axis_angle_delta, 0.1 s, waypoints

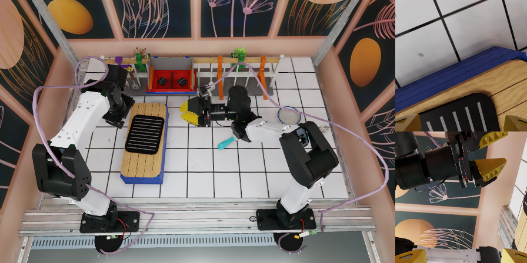R 303 40 227, 1 100 -3, 10 -3 -99, 48. L 346 267 158, 31 9 -95, 89 -38 26, 49. Camera -164 1 945, 48 0 -88, -1 -100 0

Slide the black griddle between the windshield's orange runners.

right position: -1.0 1.1 -6.0; rotation: 0.67 0.42 0.61 5.1; gripper: 4.8
left position: -3.1 0.2 -1.1; rotation: -0.31 0.74 0.59 16.0; gripper: 5.0
